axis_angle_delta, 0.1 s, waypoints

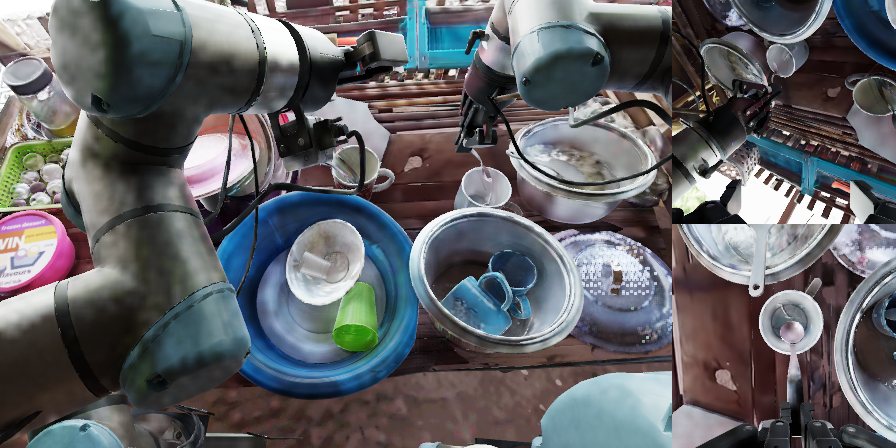R 512 -180 228, -1 7 -100, -100 -7 1, 11. L 443 -13 422, 62 -47 -63, 7 83 -55, 88. Camera 66 -17 768, 46 6 -89, 8 -100 -3

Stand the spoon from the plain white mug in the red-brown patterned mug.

right position: -0.1 0.0 0.1; rotation: -0.31 -0.62 -0.72 0.4; gripper: 0.0
left position: -3.7 -8.3 -0.1; rotation: -0.97 0.14 -0.19 10.1
